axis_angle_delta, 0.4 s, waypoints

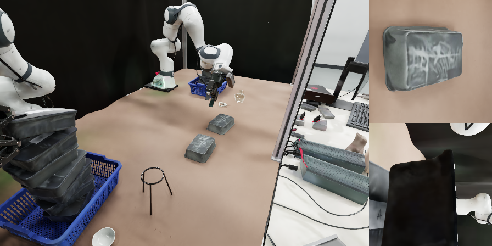R 390 -691 373, -48 83 -30, -15 26 95, 50. L 592 46 183, 3 -71 -70, 1 -70 71, 87. Camera 948 -853 630, -42 75 -51, 87 49 0

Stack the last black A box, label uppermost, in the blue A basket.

right position: -1.0 -0.1 -0.4; rotation: -0.02 0.88 0.47 1.5; gripper: 1.0
left position: 0.6 0.1 -0.8; rotation: 0.80 0.58 0.12 1.4; gripper: 8.8
